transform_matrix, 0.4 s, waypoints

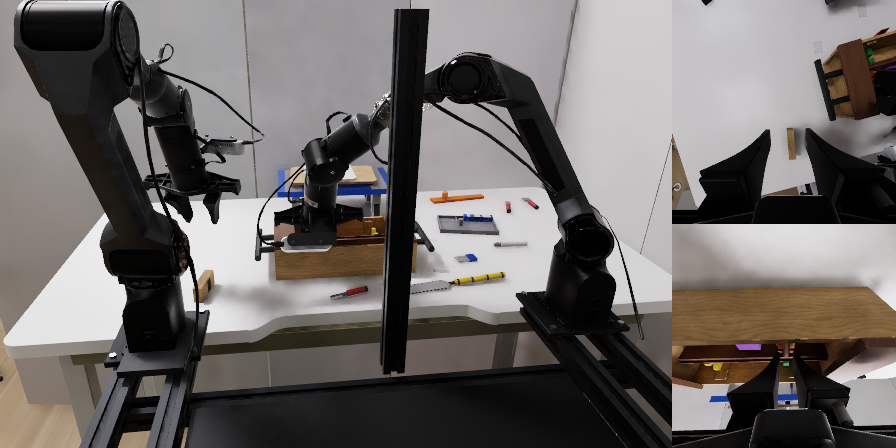R 267 62 55, 52 1 -86, -1 100 0, 15. L 227 271 132, 33 -8 -94, -26 -97 -1, 43. Camera -617 126 475, 91 -10 -40, -11 -99 0
right matrix: -0.856 -0.015 0.517 0.267 -0.012 1.000 0.008 0.062 -0.517 0.001 -0.856 0.055; gripper: 0.015
left matrix: 0.907 -0.256 0.334 0.227 -0.242 -0.967 -0.083 0.271 0.344 -0.006 -0.939 0.132; gripper: 0.043

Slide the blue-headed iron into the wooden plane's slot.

right matrix: -0.856 -0.006 0.517 0.268 -0.001 1.000 0.009 0.064 -0.517 0.007 -0.856 0.089
left matrix: 0.908 -0.254 0.334 0.227 -0.240 -0.967 -0.082 0.271 0.344 -0.006 -0.939 0.132
